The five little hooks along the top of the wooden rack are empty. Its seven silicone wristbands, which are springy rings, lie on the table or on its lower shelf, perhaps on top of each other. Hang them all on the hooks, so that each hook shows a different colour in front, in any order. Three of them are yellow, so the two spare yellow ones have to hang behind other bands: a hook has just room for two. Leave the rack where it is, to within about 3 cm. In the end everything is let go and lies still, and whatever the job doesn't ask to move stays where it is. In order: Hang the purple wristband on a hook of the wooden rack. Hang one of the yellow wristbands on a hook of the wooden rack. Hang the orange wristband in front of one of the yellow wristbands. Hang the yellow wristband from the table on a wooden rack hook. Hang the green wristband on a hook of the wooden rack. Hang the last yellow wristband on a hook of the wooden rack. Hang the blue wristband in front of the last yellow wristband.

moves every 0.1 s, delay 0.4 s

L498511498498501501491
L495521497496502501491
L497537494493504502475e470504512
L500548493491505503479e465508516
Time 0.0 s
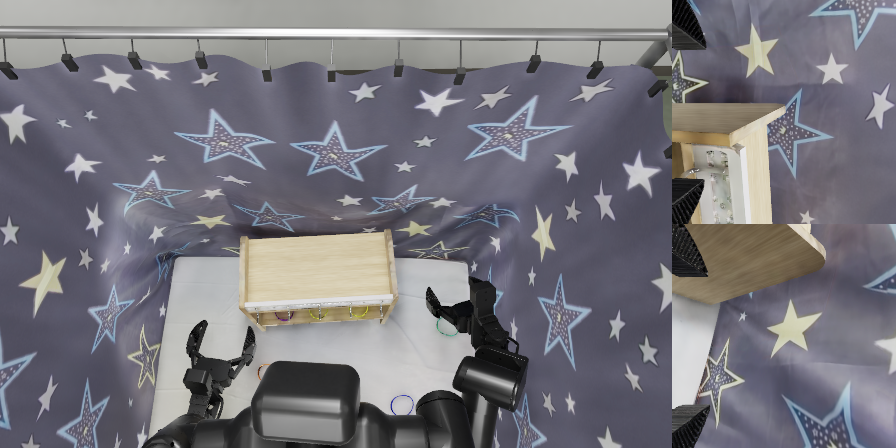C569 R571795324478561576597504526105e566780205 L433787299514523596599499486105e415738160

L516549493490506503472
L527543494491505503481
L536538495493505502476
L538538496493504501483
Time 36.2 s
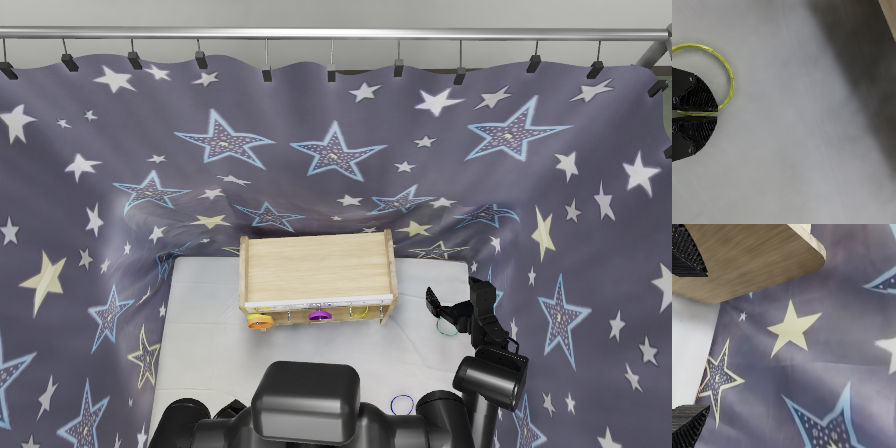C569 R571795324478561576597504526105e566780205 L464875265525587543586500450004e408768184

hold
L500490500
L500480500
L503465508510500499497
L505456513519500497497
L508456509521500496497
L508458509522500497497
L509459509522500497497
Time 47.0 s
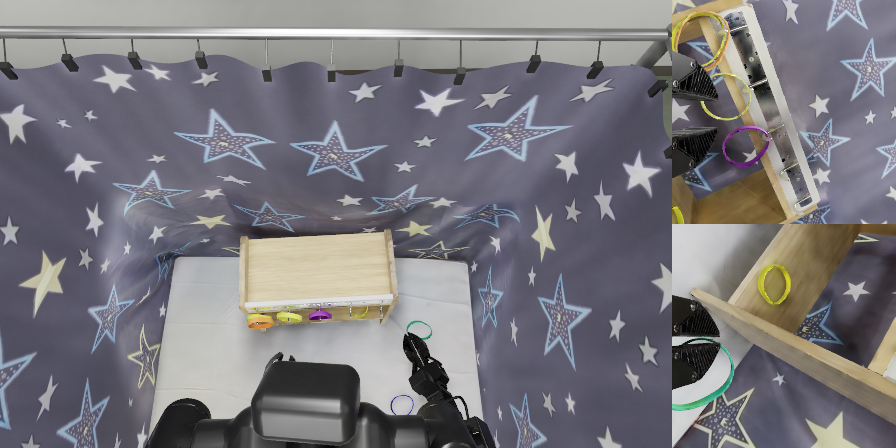C569 R547828293470538588578456545005e572752172 L467806277533475591589541479024e399766187

R469464498518492497496e505503504
R474469500516493497496e507504506
R481478500511495498496
R487484500507497499496
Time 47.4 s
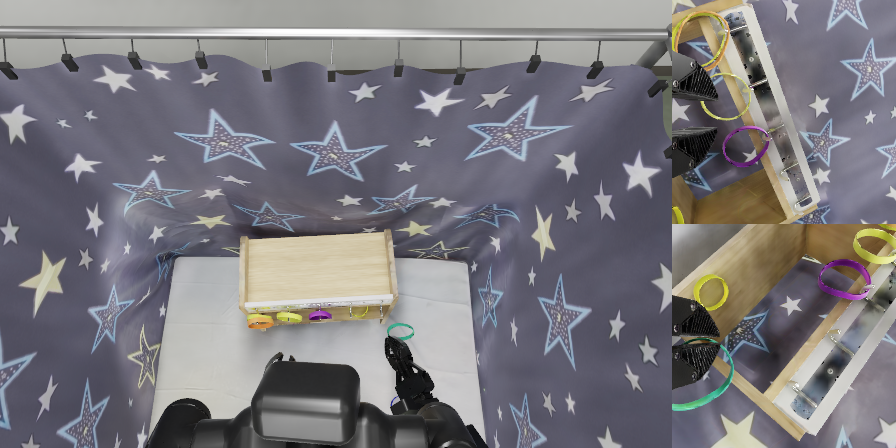C569 R531811289458514590568439541005e574750172 L467806277533475591589541479024e399766187

R494492500504498500496
R499496501
hold
hold
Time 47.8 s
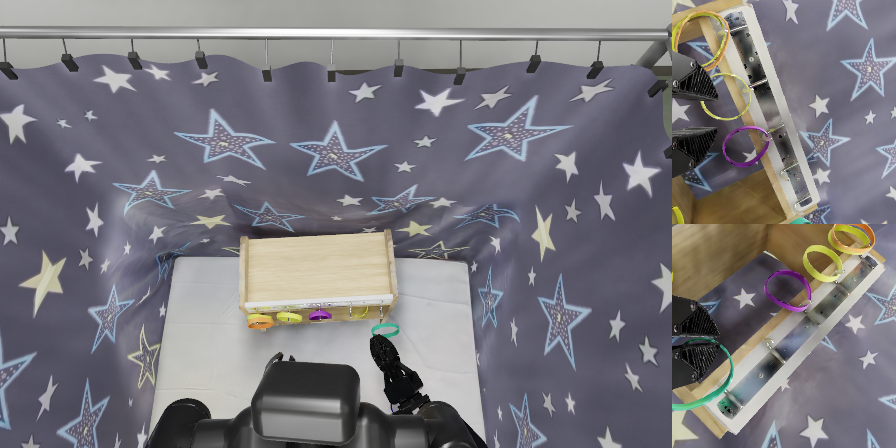C569 R522802289452500588563430535005e574751173 L467806277533475591589541479024e399766187

hold
R502500507499502499496
R504500513499503499496
R502499517
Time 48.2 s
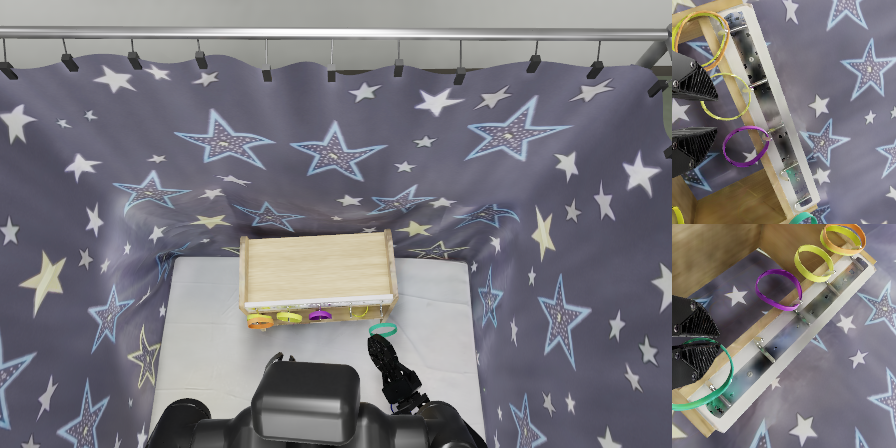C569 R522801289451498587563430534005e574752174 L467806277533475591589541479024e399766187

R500500519
R500504517e506511511
R499508513e507511512
R499508508
R500506506
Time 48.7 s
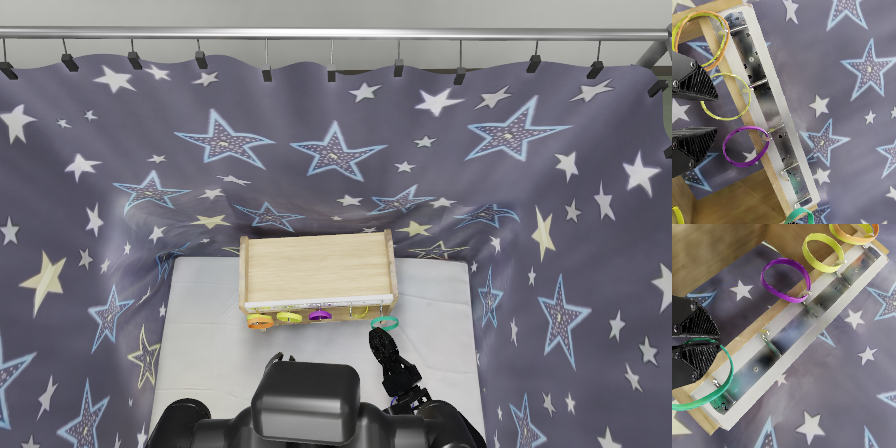C569 R523801295453499588564430533005e574754175 L467806277533475591589541479024e399766187

R501504503500500500514
R500502501500500500510
R500500500500500500508
hold
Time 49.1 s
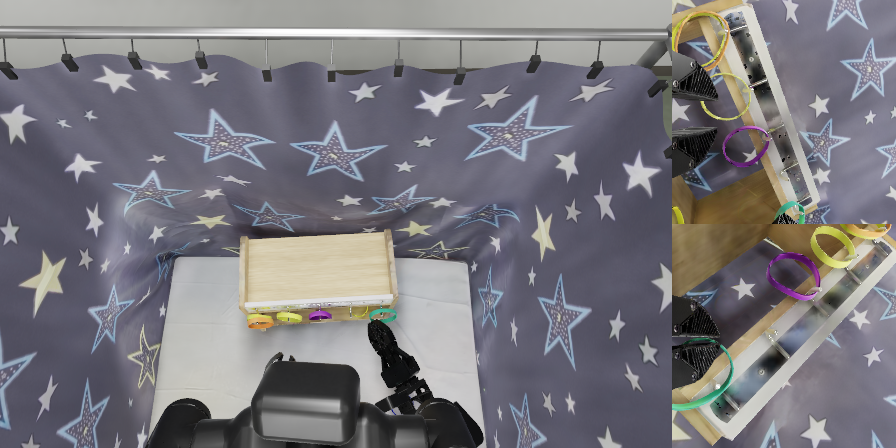C569 R522804299453499588563430533005e575758178 L467806277533475591589541479024e399766187

hold
hold
hold
hold
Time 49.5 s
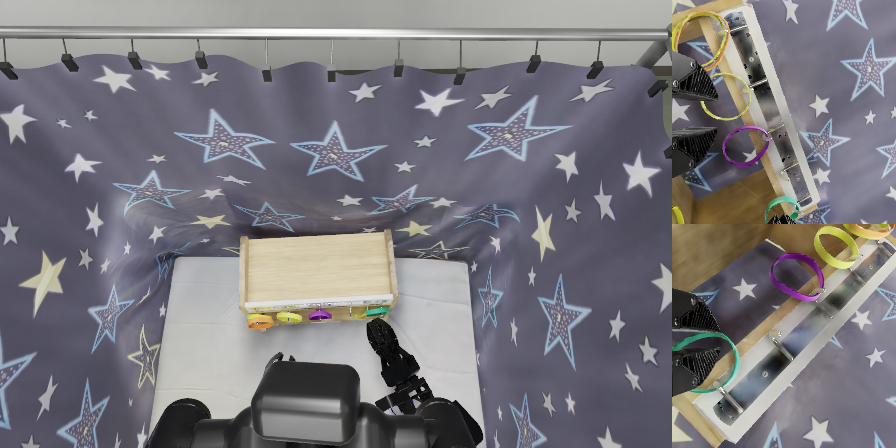C569 R523804299453499588563430533014e575758179 L467806277533475591589541479024e399766187

hold
hold
R503501490
R505501479499501501500
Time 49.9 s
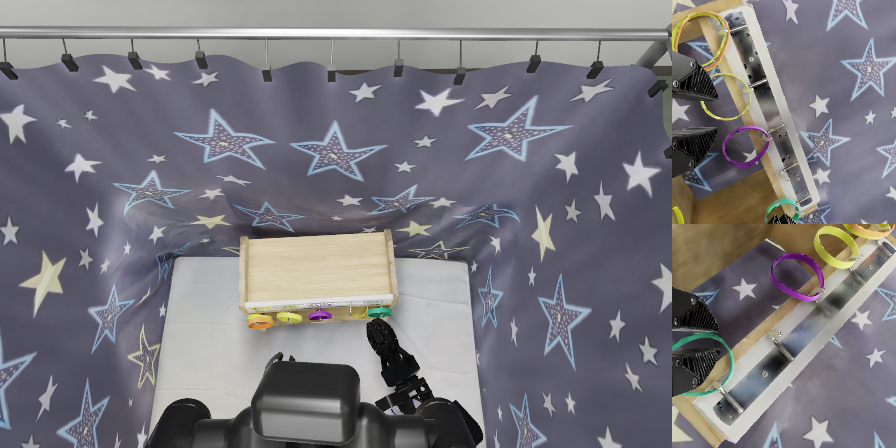C569 R522804299453499588563430533014e575758179 L467806277533475591589541479024e399766187

R501517480490502505500
R496529487482502509500
R491533495480502511506
R489532500480503511506
R488530503480503511505
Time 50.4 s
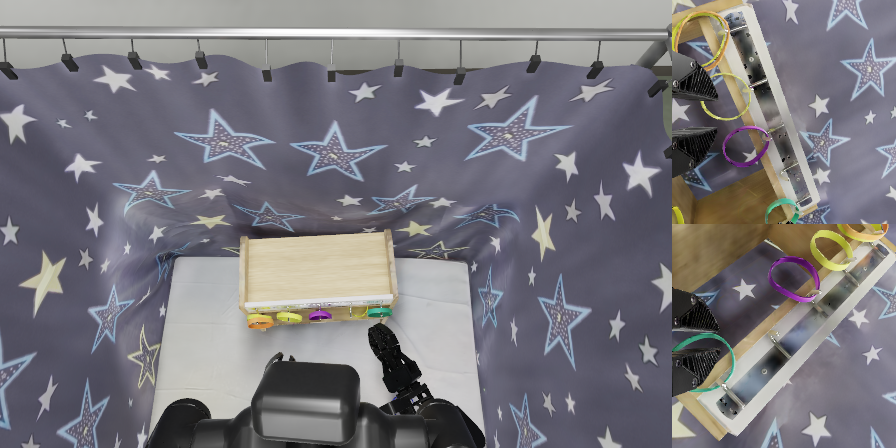C569 R524806294455502589566434535014e575756177 L467806277533475591589541479024e399766187

R487528504481502511500e498506504
R488528504481502511500e500508506
R487528504481502511500
R487527508482503511500
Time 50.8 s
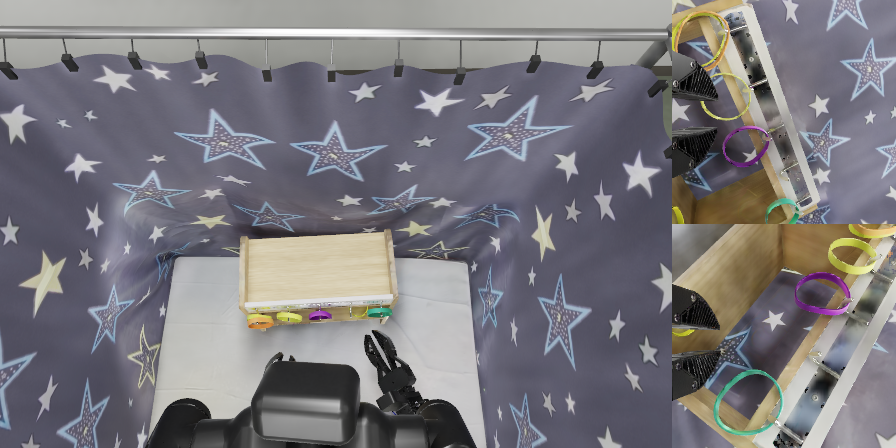C569 R521820293457523587576458549019e573755175 L467806277533475591589541479024e399766187

R488527512482503511500
R491518523487502508500e501522521
R493508533493501505500e505524527
R496501530
